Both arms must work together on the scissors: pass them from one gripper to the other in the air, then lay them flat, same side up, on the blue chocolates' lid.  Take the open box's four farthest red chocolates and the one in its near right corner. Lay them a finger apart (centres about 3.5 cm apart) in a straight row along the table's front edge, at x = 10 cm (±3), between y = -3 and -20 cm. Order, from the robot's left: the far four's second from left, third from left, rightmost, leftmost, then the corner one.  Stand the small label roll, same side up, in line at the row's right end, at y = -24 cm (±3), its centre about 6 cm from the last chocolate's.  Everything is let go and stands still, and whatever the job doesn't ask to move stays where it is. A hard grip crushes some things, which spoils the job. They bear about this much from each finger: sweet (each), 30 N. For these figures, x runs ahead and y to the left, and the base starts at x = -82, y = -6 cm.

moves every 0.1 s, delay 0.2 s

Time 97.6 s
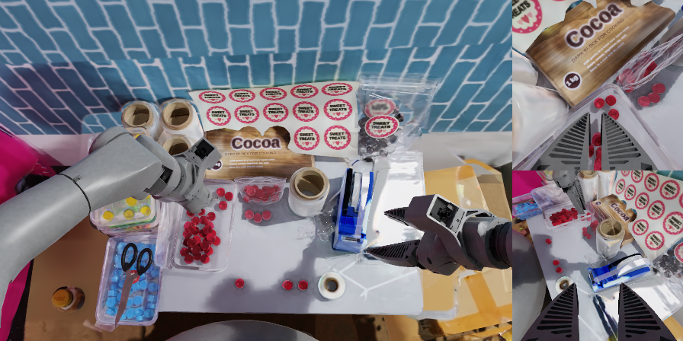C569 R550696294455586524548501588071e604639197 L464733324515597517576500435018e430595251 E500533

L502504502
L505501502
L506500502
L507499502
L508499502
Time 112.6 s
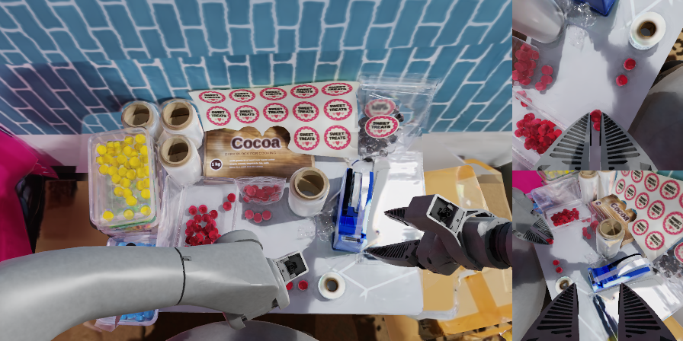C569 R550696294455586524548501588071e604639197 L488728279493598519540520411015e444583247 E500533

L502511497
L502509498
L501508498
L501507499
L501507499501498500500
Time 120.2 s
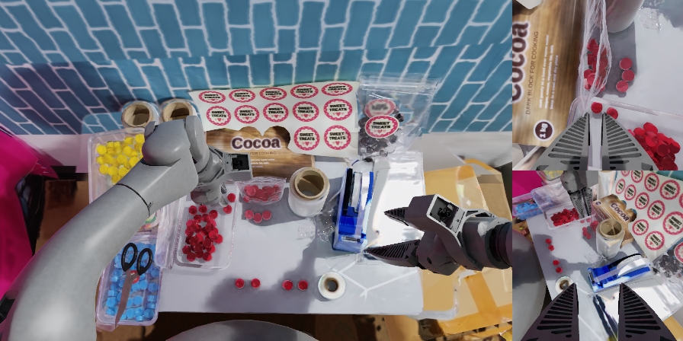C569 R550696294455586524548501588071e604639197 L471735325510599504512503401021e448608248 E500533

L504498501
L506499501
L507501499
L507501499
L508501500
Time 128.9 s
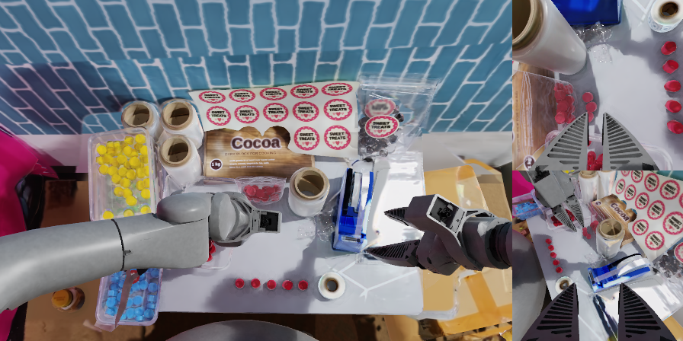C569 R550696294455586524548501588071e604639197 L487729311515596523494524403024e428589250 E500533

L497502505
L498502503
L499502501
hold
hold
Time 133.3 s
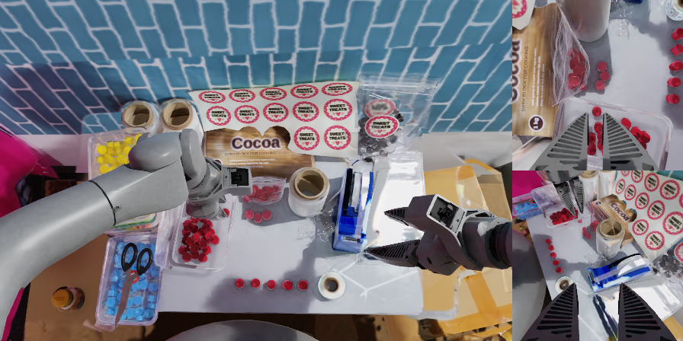C569 R550696294455586524548501588071e604639197 L472726317510599505508504400024e433591250 E500533

L499506500
L499504499
L500502499
hold
hold
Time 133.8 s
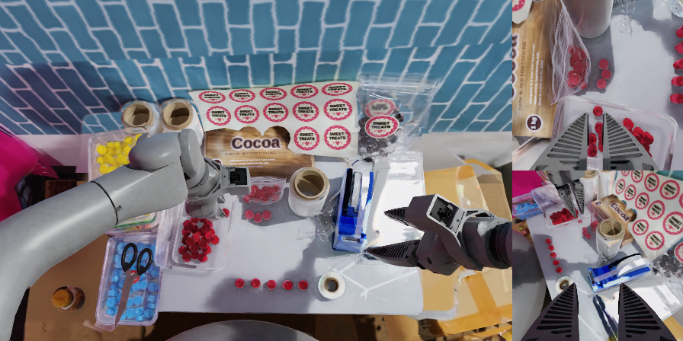C569 R550696294455586524548501588071e604639197 L471728317510599505508504400024e434593251 E500533

L500505499
L501510499
L501511499
L501509499
L500507500
L500507500
L501507500
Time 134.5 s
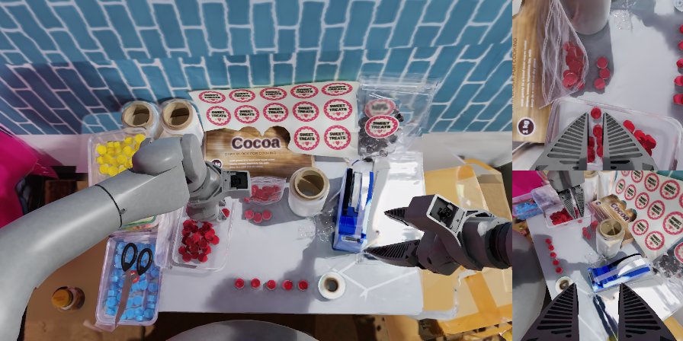C569 R550696294455586524548501588071e604639197 L471732316510599504508504400024e434596251 E500533

L501507500
L501505500
L500503500
hold
hold
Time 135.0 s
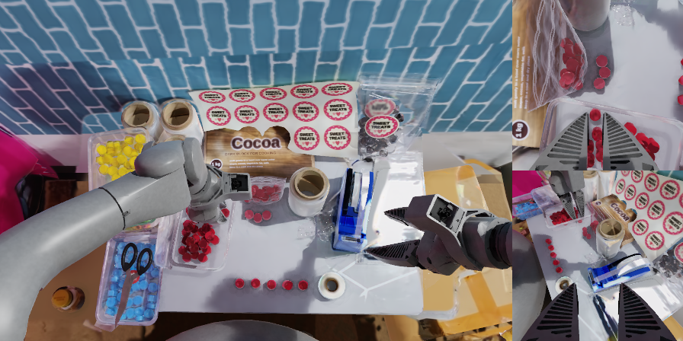C569 R550696294455586524548501588071e604639197 L471734316510599505508504400024e435597251 E500533

hold
L501501501500501501495
L501500500500500501495
L501500499499500500494
L500500499499500500494
L501500500500500500494
L501500500500500500495
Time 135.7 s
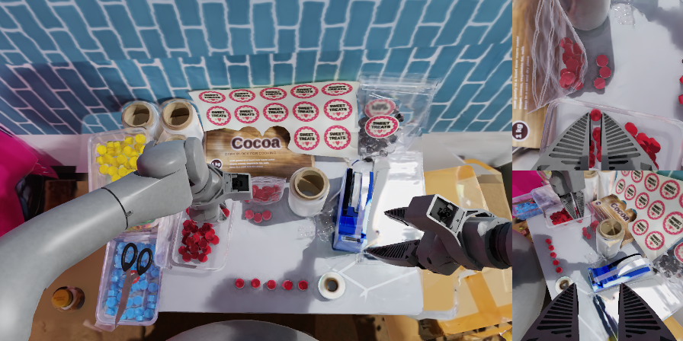C569 R550696294455586524548501588072e604639197 L471735316509599504507504400015e435598251 E500533

hold
hold
L500500500500500500507
hold
hold
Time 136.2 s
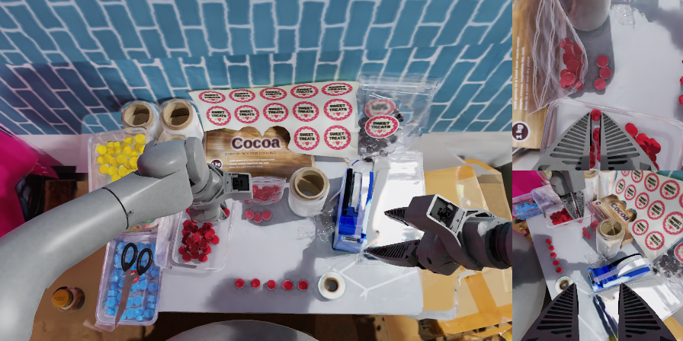C569 R550696294455586524548501588072e604639197 L471735316509599504507504400014e436598251 E500533

hold
L499497502
L497493504
L496494506
L496497508
L496500508
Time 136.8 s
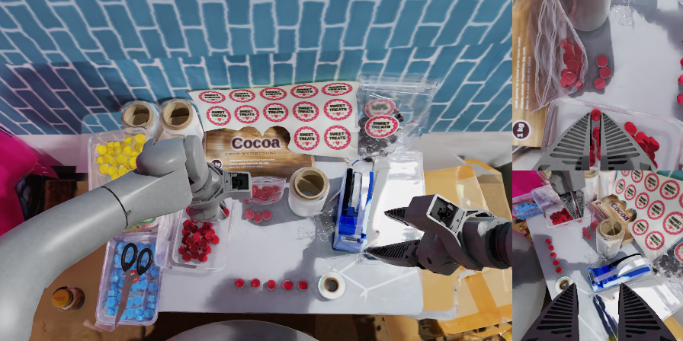C569 R550696294455586524548501588072e604639197 L471733317509599504507503400014e436598251 E500533

L498501505
L499503503
L498505502
L499504501
L500502501
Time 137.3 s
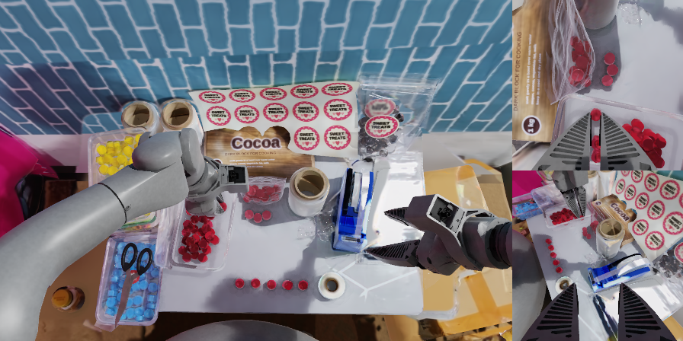C569 R550696294455586524548501588072e604639197 L469734320509599504508504400014e437599251 E500533

hold
hold
hold
hold
L499500500500500500514
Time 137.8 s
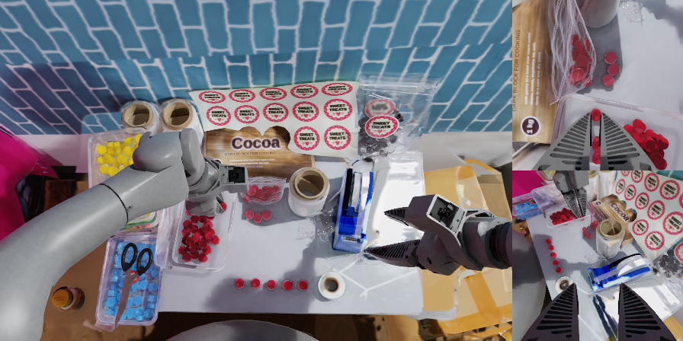C569 R550696294455586524548501588072e604639197 L469734320509599504507504400014e437600251 E500533

L499500500500500500509
hold
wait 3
L500486499
L500471499
L504464490
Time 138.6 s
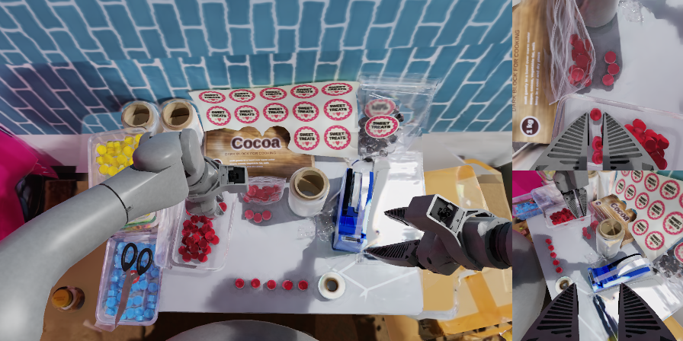C569 R550696294455586524548501588072e604639197 L470733319509599504506504400023e436597250 E500533

L510465479
L512471473
L511478473
L509483475
L505488485e488492498
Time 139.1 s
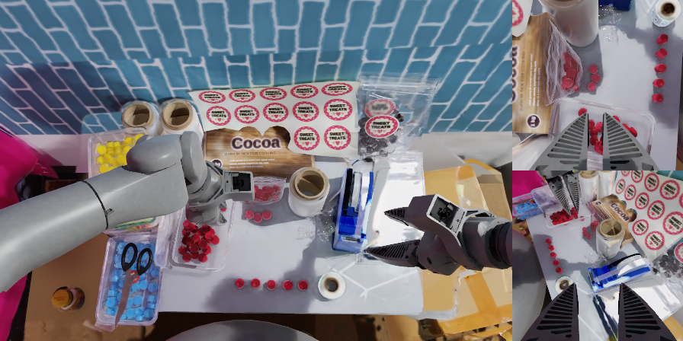C569 R550696294455586524548501588072e604639197 L474719309509599504506504400023e430585249 E500533

L505490488e490495499
L503494486
L504494485
L504492489
L503493491
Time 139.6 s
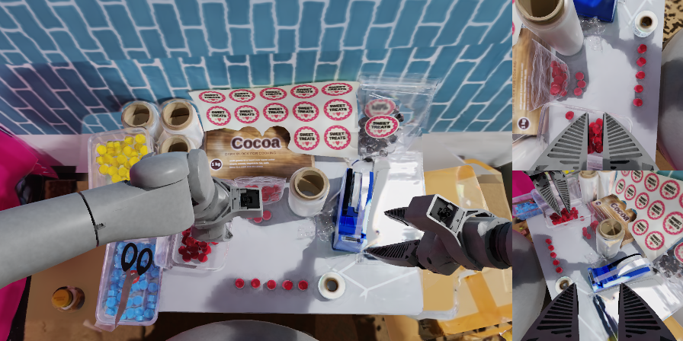C569 R550696294455586524548501588072e604639197 L477715302509599504506504400023e426580248 E500533

L503495493
L502495494
L502495494
L502496494
L502496494
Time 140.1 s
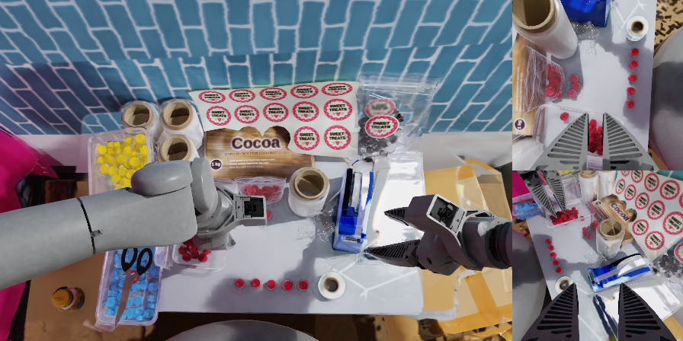C569 R550696294455586524548501588072e604639197 L479713298509599504506504400023e425578247 E500533

L502496495
L501497497
L500498499
hold
hold
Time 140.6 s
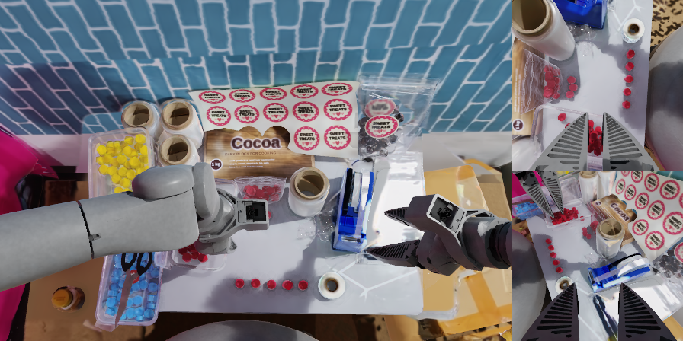C569 R550696294455586524548501588072e604639197 L479712297509599504507504400023e424577247 E500533

hold
hold
hold
hold
hold
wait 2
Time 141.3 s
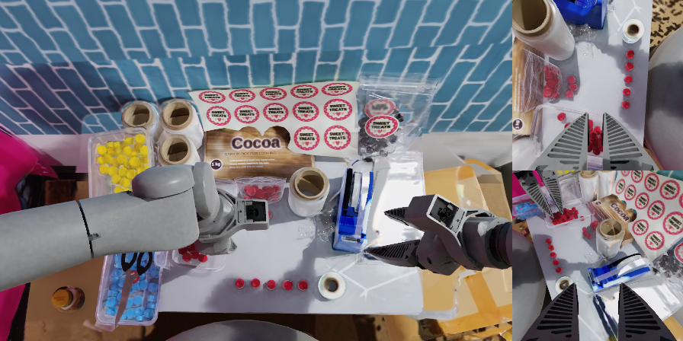C569 R550696294455586524548501588072e604639197 L479712296509599504507504400023e424577247 E500533

hold
hold
hold
hold
hold
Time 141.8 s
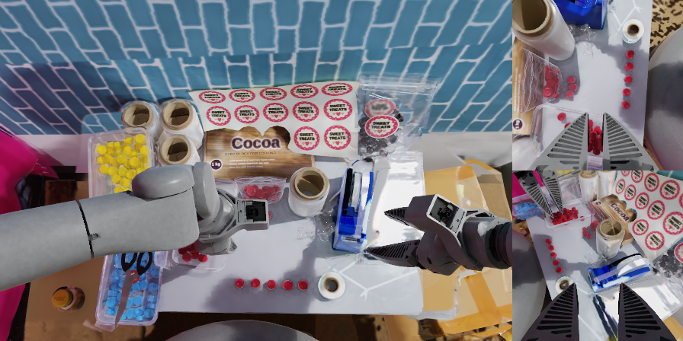C569 R550696294455586524548501588072e604639197 L479712296509599504507504400023e424577247 E500533

hold
hold
hold
hold
hold
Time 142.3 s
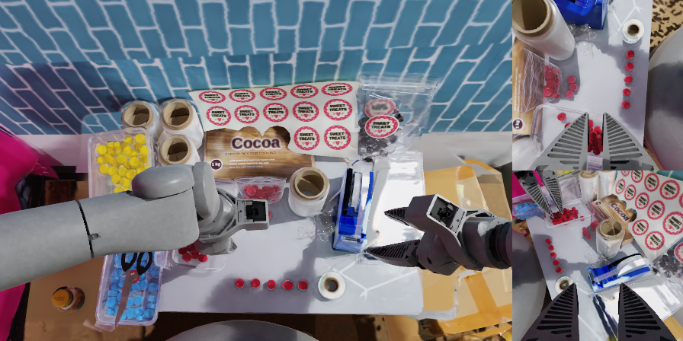C569 R550696294455586524548501588072e604639197 L479712297509599504507504400023e424577247 E500533

done
